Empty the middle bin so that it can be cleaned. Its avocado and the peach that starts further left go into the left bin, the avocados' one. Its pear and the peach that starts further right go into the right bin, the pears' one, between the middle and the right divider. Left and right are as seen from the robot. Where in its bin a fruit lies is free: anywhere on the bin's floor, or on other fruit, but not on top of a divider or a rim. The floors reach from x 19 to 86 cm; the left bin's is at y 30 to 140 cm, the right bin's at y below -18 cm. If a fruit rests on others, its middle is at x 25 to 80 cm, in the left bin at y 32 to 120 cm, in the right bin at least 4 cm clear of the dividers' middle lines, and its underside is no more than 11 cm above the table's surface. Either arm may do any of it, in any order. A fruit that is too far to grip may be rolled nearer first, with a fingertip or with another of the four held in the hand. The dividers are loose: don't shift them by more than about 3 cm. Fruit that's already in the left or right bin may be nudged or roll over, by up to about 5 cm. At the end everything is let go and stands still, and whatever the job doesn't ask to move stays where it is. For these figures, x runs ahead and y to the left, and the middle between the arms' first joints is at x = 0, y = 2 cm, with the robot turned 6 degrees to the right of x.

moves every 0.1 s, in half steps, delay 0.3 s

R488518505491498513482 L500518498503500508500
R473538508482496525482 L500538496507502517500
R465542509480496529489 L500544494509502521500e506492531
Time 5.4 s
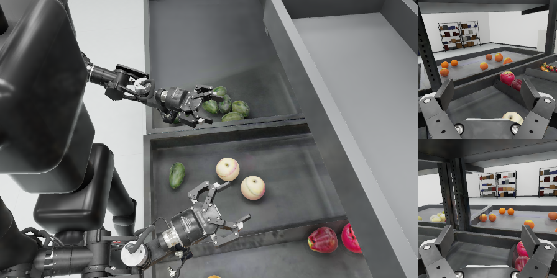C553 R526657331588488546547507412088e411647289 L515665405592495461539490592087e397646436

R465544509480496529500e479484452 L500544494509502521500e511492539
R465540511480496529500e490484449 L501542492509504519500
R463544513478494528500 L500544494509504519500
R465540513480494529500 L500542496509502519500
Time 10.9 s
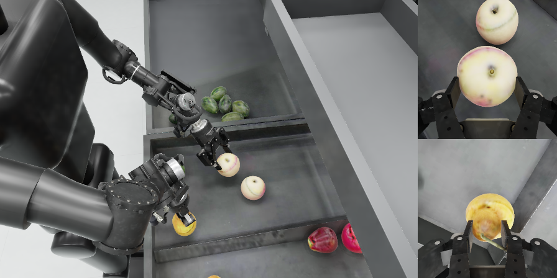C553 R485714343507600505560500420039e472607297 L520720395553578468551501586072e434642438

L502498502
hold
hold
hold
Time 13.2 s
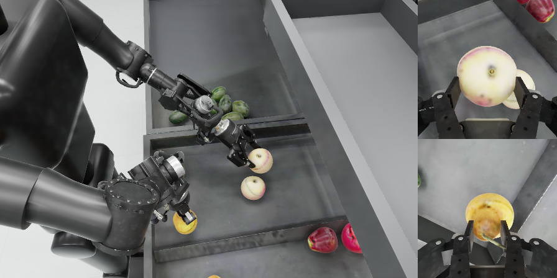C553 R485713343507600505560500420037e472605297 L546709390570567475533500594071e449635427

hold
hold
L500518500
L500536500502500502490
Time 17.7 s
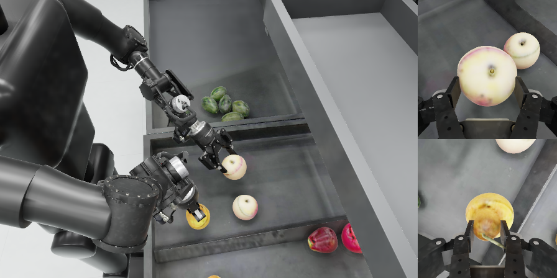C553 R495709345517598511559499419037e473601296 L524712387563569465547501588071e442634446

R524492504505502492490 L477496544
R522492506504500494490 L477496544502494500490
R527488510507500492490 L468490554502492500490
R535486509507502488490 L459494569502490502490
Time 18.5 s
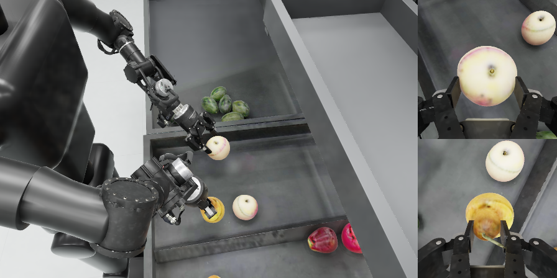C553 R505705347528594518558499418037e474600294 L510710406564571471539502592071e429631462

R522492504504502494490 L477494542
R522492506504500494490 L477494542502494500490
R529488508507500490490 L468490552500492500490
R536486507507502490490 L459494569502490502490
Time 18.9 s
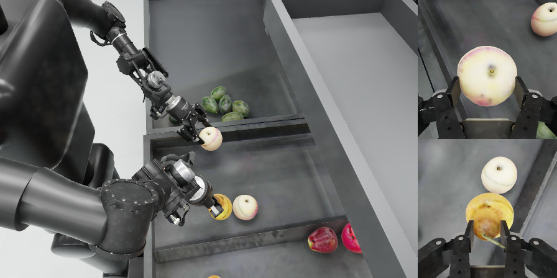C553 R510703348533592521557499418037e474600294 L504709416565572474535502593071e423627468

R522492504504502494490 L475496544502494500490
R524492506504502494490 L477494540502496500490
R529492508505502492490 L468490552502494500490
R535490509507502490490 L459494567502492502490
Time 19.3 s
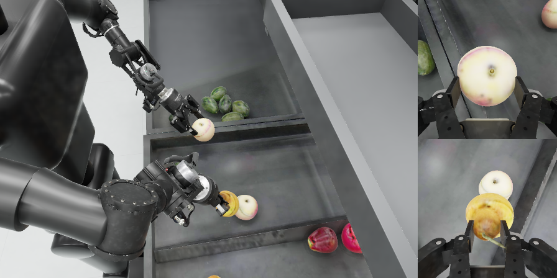C553 R515701350538589524556499417037e473600293 L497708425565572477531502595071e417623473

R520494507504500494490 L475496542
R520496505504500494490 L477494542502494500490
R527496508507500490490 L468490552502492500490
R534496506507502488490 L457494567502492502490
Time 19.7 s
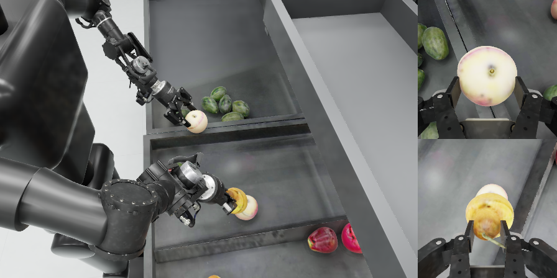C553 R521699351543586527555499417037e473600294 L491707434565573480527502596071e412617477

R518500505504502494490 L475494542
R518500507504502494490 L475494542502496500490
R525500510507500492490 L468492552502494500490
R529502508507500490490 L457494567504492502490
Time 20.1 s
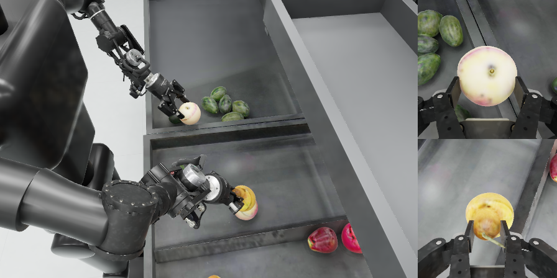C553 R526698352548583530554498416037e473601294 L484706444565574483523502597071e408612480

R518502503504502494490 L475494542502494502490
R516504505504502494490e492522497 L475496542502494502490
R523506508507500490490e490528499 L468492552500494500490
R524510506507502492490 L457494569504492502490
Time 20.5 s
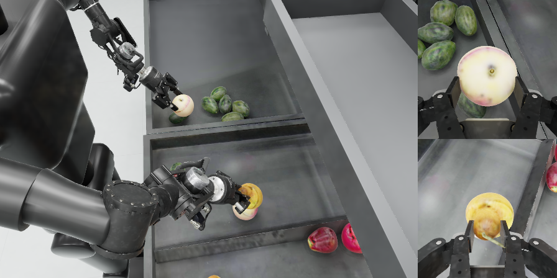C553 R531698353553579532554499416037e473604295 L477706453565575486519502598071e404606482

R512508503504502496490 L475496546504494502490
R514506505504500494490 L477506540502494500490
R520510507507500490490 L470514550500492500490
R524514506507502488490 L457524565504490504490
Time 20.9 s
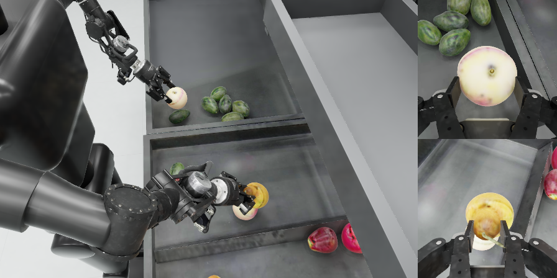C553 R535699354557575534553499415037e471608296 L471705462565576489514502599071e402601484

R520520505507502490490 L468540550504490502490
R520520505507502490490 L477556534502488502490
R518520503507502492490 L482558525500490502490
R510514503 L493536518500494500490e487534485
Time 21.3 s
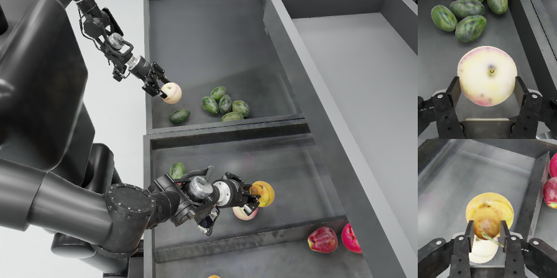C553 R540700355562569537552499415037e469612298 L464709472564576494509501600071e400601483

R502506500 L501530508502496500490e491532485
Re492512495 L502534504502496500490
Re492512493 L502532502500496500490
R498504500 L504524502
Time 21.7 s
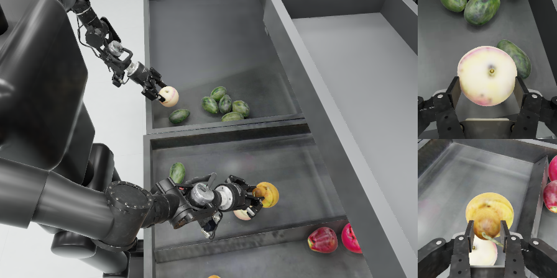C553 R543703356565565539551500414037e467617302 L461718476563577497503501600070e398609480

L504520502500498500490
L504516502
L504514502502498500490
L504514502
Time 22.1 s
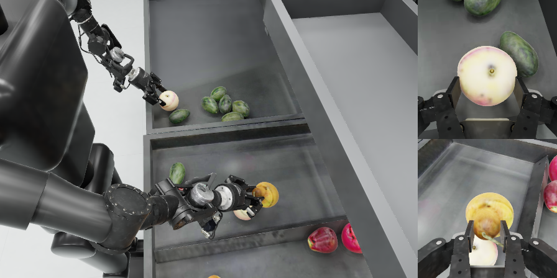C553 R543703356565565539551500414037e466618301 L460725477563578499501501600070e398615478

L504512502
L504512502500498500490
L504508502500498500518
L504502502500498498518
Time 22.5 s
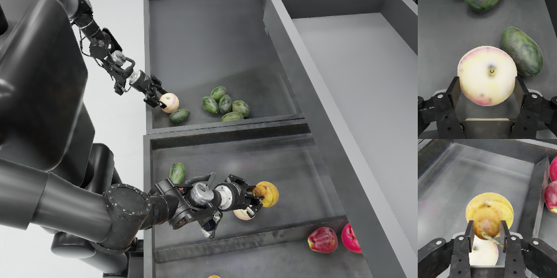C553 R543703356565565539551500414037e466619301 L460728477562578500499500600070e398618476

L502500502500500500515
hold
L502498504
L504498504
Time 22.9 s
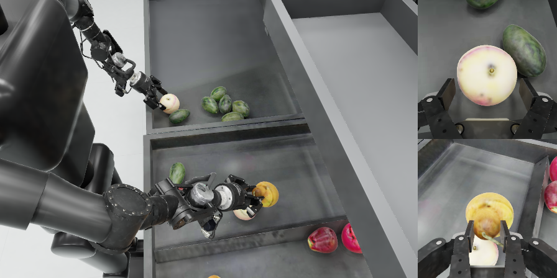C553 R543703356565565539551500414037e466619301 L461729477562578500499501600086e399619475

L502498502
hold
hold
hold
hold
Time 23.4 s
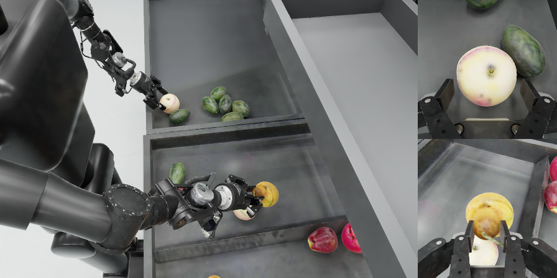C553 R543703356565565539551500414036e466619302 L461729477562578500499501600087e399618476

R500522496 L494476496502514500500
R502546494 L489450491504530502500
R490536495 L487446481504538502500
R480512499498500500490 L492454469502538502500
R478500500498496502490 L499466454502536504500
R478500502 L506472446502536504500
R480500501498496502490 L515482435502534502500
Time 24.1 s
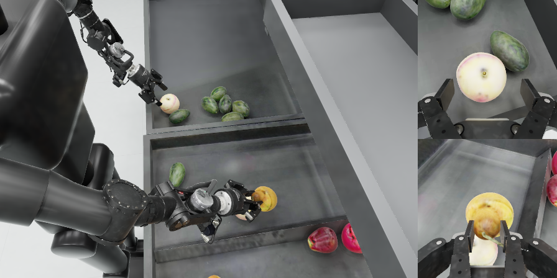C553 R542709355565565539551500414036e463623306 L459721474560579489519498598087e399610480

R478500500498496504490 L515490431502534500500
R486498501 L514494447500524500500
R484498501498498502490 L514498449502522502500
R478500500498496502490e498500478 L515502435502528502500
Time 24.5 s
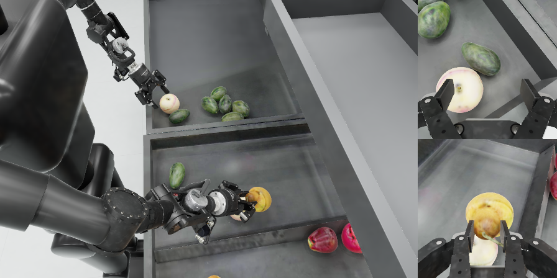C553 R538709355564566539553500415036e464622301 L460716464554581478541498591087e402605482

R482500501e495504480 L518500443500522500500
R480502499498500504490 L516500441500524500500
R476502500498498506490 L515502431500530502500
R480500503 L516500441498522502500
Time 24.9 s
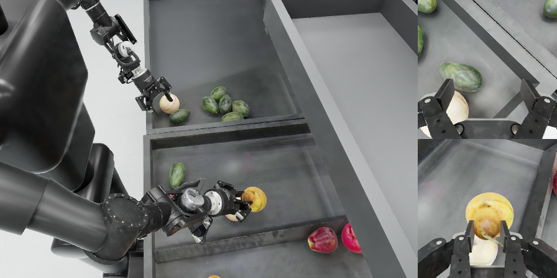C553 R534709355561568540555499416036e465621297 L463716451548582469559496581087e406606482

R484498499498498502490 L516500443500522500500
R478500500498496502490 L515502433502530502500
R482500501 L514500439498524502500
R482500499498496504490 L518498441500522500500e519524487
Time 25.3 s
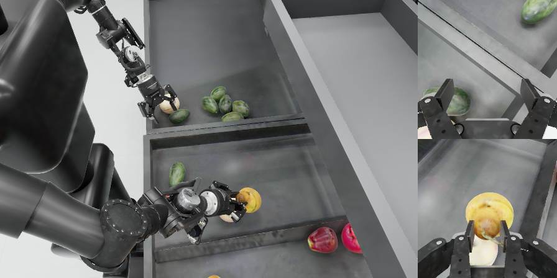C553 R530710354559570540556500417036e465620294 L466716441541583462572497569087e410609481

R478500498496496504490 L515504435502528502500e525528484
R482500501e495502488 L518498439498522500500
R482500503498498502490e495504488 L518500443500522500500
R478502500500498504490 L513504435502528502500
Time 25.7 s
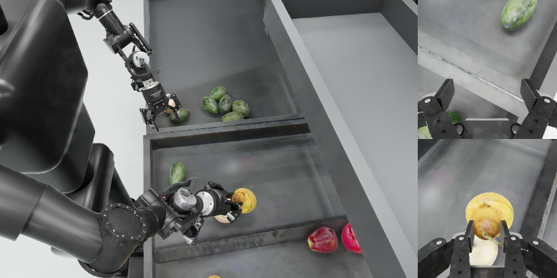C553 R526710354557572540558500418036e465619292 L468717429531584457584497555087e415613479

R480502501 L517500437500524502500
R480502499498498504490 L516502439500522502500
R478502498 L517508435502524502500
R478500500498496504490 L517506433500524500500
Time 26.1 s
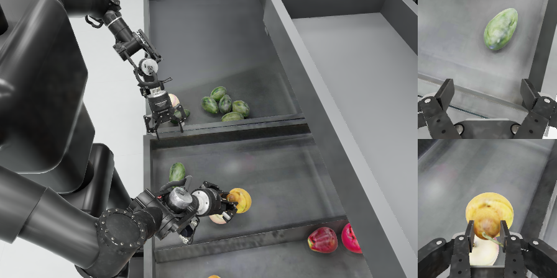C553 R523710354555573540559500419036e464619290 L471717417523585452592498539087e422618476

R488492501 L514510443500524500500
R496486500 L509514457502524502500
R500484500 L509512463500520502500
R500488502 L508508469500516500500
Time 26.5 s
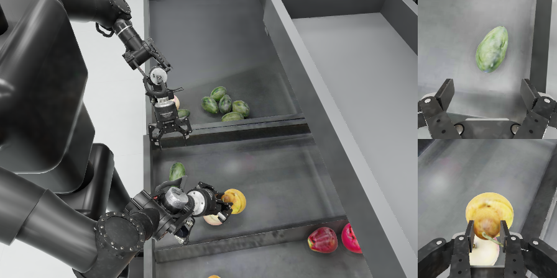C553 R519710354552575540561500420036e464618288 L474719405514586450597498524087e430622470

R504486502 L504512478500516500500
R506486502 L501512482500514500500e536494481
R508486503 L499512488502512502500e535492483
R506486502 L503510490502514500500
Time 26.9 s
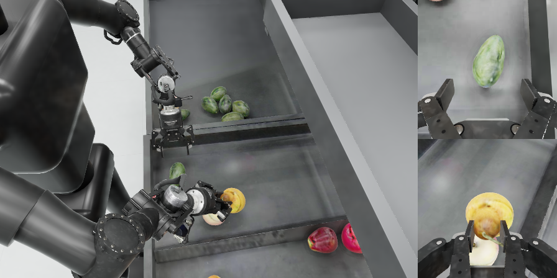C553 R518708353552576540561500421036e465617287 L476721399506586450599499511087e437624464

R506486502 L503512488500514500500
R506486502 L499512488500512500500
R502490502 L499508490500508500500
R502494500 L498502494e519490491
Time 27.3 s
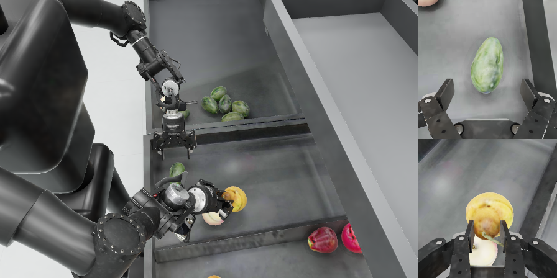C553 R519705353552576540561500421036e466615286 L476724397501587450600500502087e442624461

Le516490495
hold
hold
hold
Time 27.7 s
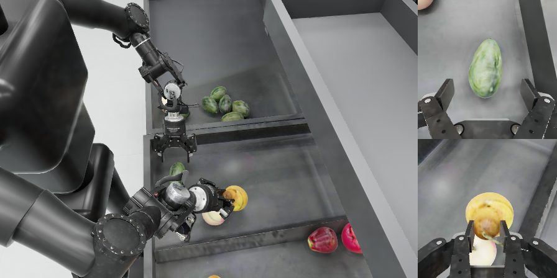C553 R520704353552576540561500421036e466614286 L476725396499587450600500498087e445624459

hold
hold
hold
hold
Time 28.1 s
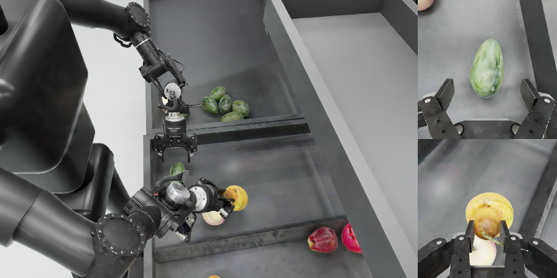C553 R520704354552575540561500421036e466613285 L476725396499587450600500497087e445624458

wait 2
R491478483493504512490 L501520488
R481456464486510523490 L500540476
R494456475491508515490 L495534480
R486478469493504510490 L495528484
R470496448493504512490 L499532484e513514465
R465500435491506513490 L498536478e513516457
R479500458495504508490 L501522488
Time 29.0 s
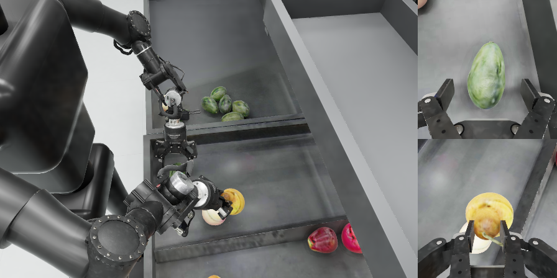C553 R517698348544584532557501418036e468607281 L476731392499587450600500497087e446627453

R479504462495504508490 L500508496500500500460
R468508448493506512490 L500502500500500500460
R461512435491506513490 L498500498500500500460
R475508458495504508490 L498500498500500502460
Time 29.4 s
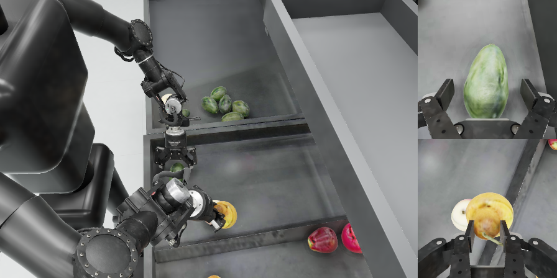C553 R511698338539588526553502415036e466604275 L476736389499587450600500497081e448630447

R475512458495504510490 L498500500500500500460
R468518448493506514490 L500500500500500500460
R460524437489508517490 Le512492497
R475516462493504512490 Le512490497
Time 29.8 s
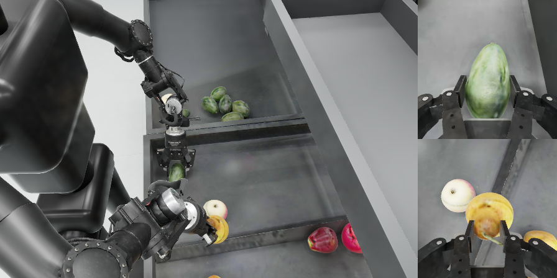C553 R505699328533592521550502414036e464602270 L476736389499587450600500497057e448630447

R480528468493504512490
R477546460491508515490
R473552456491508517490
R480536472493504512490e511500517
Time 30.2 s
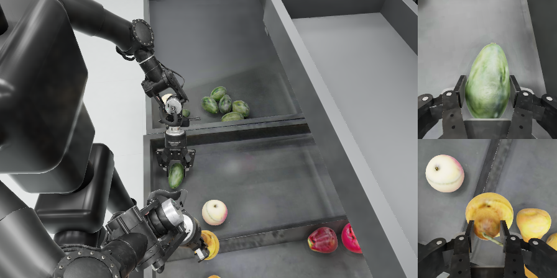C553 R500703319525596515547501412036e463601267 L476736389498587450600500497057e449629447

R489534487493504510490e516504527 L500484500
R498534494495504508490 L500470502
R498534494496504506490 L504466504
R492532493495502508490 L504472504e515472517
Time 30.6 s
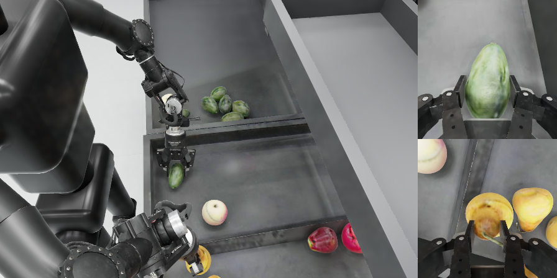C553 R495711312516598508542501409036e464603270 L475735389498587450600500497057e449628447

R492526497498502506490 L504478502e515476511
R496520496498502504490 L502484506
R494518496498502504490e511500521 L502486504
R496516498498502504490e512498523 L502486504
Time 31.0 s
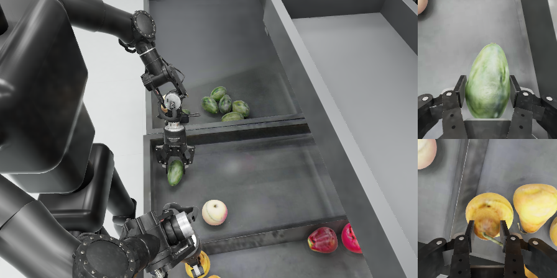C553 R495717311512599505540500409036e465606274 L475730389498586450600500497057e451624451

R502514496498500504490 L502486504
R502516496 L502486504
R498510496 L502490502
R496506498498500502522 L504496500
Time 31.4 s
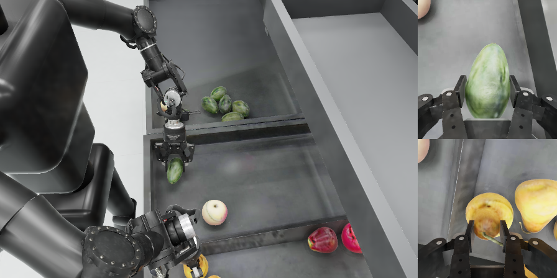C553 R495720311509600504539500408036e467607277 L475727390498587450600500497057e452622453

R498502500498500500522e503498508 L502498502
R498502500500500500519
hold
hold
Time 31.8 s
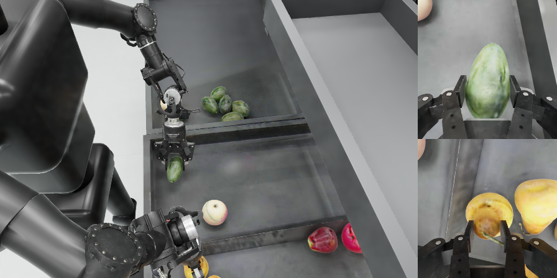C553 R495722310508600503539500408045e467608279 L475726390498587450600500497057e452621454

hold
hold
hold
hold
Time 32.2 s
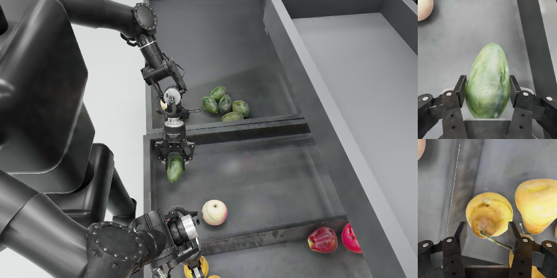C553 R495722310508600503539500408057e467607279 L476725390498587450600500497057e452620455

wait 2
R502488502502496494531 L502472506500484500490
R502476506507492488531 L503442514500470500490
R500480502505494492519 L501452512498478500490
R501482508505494492500 L502464528498478500490
R507478517507492486500 L505462546500468500490
R506480523509492487500 L503470564502466500490
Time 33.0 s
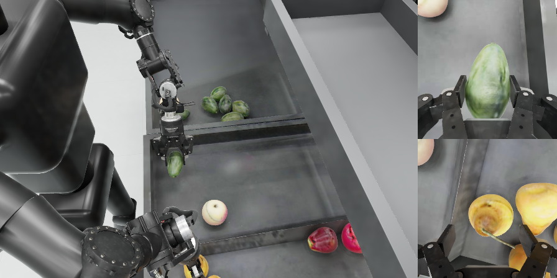C553 R495719311512599506542501409085e467605276 L476719392505587451600500510057e449617461

R504486524507492488500 L503480568500468500490
R504490522505494492500 L502490560500474500490
R504494524505494492500 L504498560500478500490
R508494531507494490500 L505500565498476500490
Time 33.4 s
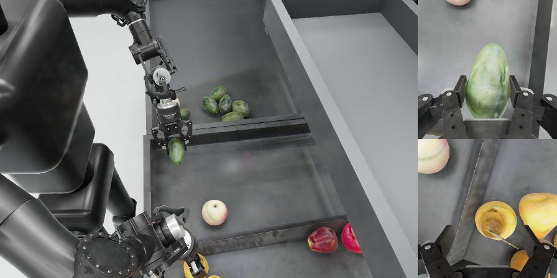C553 R496716315520597512546502411087e466603274 L477712402516587453595500531057e443612470

R503496536507494490500 L507504575500474500490
R505498538505494490500 L507506575500474500490
R505500540507492492500 L507504575500472500490
R507500541507494492500 L505504571502474500490e463494515
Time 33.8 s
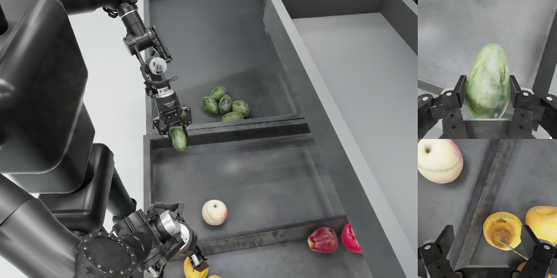C553 R497714320526595517550502413087e466604274 L478711415524587456588500547057e436608475

R509502537505496492500 L505504571500474500490e465496513
R509504539505494492500 L505506573500474502490
R509504537505494492500 L503506572500476502490
R507506537505494492500 L505504569500474500490
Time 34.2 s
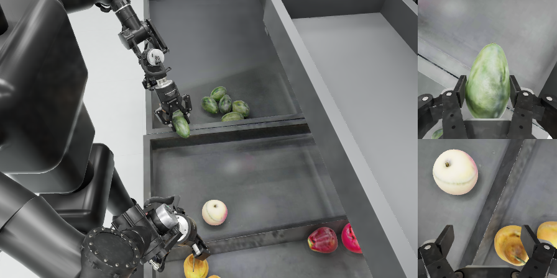C553 R499714328530593522554503416087e467606277 L480712429532586461577500563057e430606479

R507506539507494490500 L505504573500472500490
R507508537507494490500 L505504571500474498490
R508510533505494490500 L505504573502476500490
R508512531505494490500 L505506573502474500490
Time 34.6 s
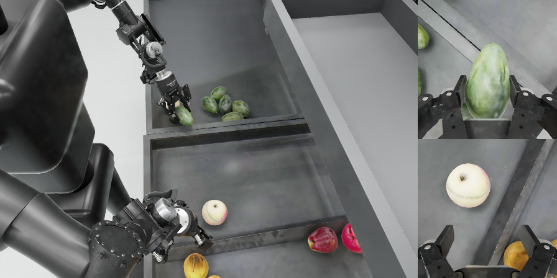C553 R501715336535590527557502418087e467609281 L481713444538587468564501577057e425604481

R506512529507494492500 L507504571500476500490
R504514522507494492500 L505504571500476500490
R507516519505494490500 L507502573500474500490
R503516518505494490500 L505504569500474500490
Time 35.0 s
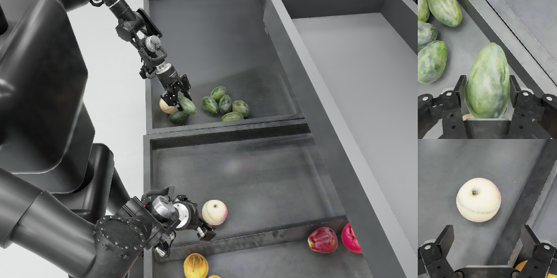C553 R503717343540586532561501421087e466613284 L483714458543587476548500588057e422603482

R503518514507492490500 L505506571500474498490e484512499
R503520510507492490500 L505508571500474498490e486516497
R504520504505494492500 L502512560500476500490
R500512504e486520499 L502522556500472502490
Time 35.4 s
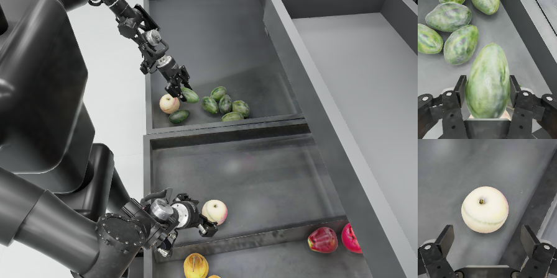C553 R504720347544581538565501424087e465617287 L484714473547587484531500595057e421604482

R500504500e490512493 L504532558498466500490
L501526538500478500490
L500536526500478500490
L504544526498474500490
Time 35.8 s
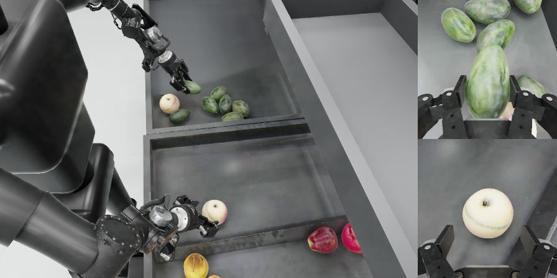C553 R505723348546578543568500427087e462621288 L485717487550587495511500599057e420608481

L499544520500478502490
L499536510500482500490
L502534502498486500490
L500530500498488500490
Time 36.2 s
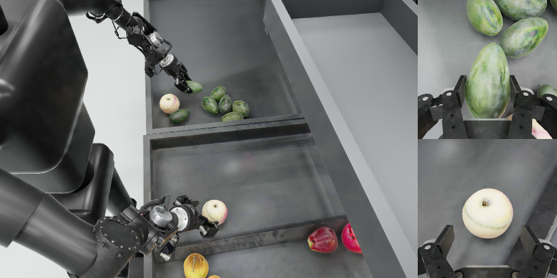C553 R505723348546578542568500426087e462622287 L486724494550587504493500600057e421615477

L502524500500490500490
L502520500500492500490
L502516500500494500490
L502516498500494498490
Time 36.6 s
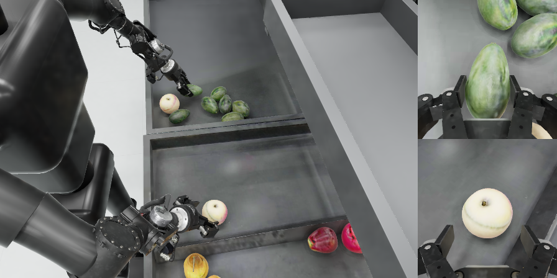C553 R505723348546578542568500426087e462622287 L485730495549587508483500599057e423621473

L502516496498494498490
L500516496498494500490
L502510498
L502504496500498500522
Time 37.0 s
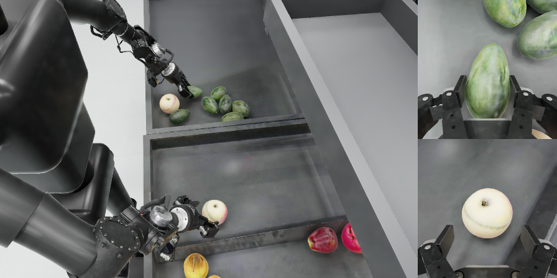C553 R505723348546578542568500426087e462622287 L486733496549587511479499598057e424624470

Re494506496 L502500496500500498522
Re494506496 L500500496498500500519
hold
hold
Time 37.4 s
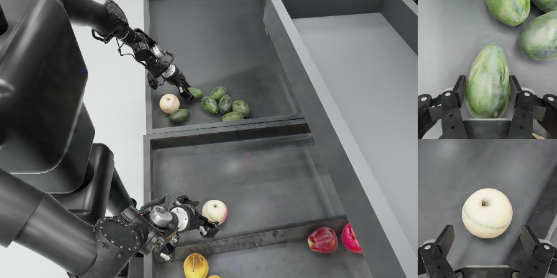C553 R505723348546578542568500426087e462622287 L486735496548587512476500597067e425626468

hold
hold
hold
hold
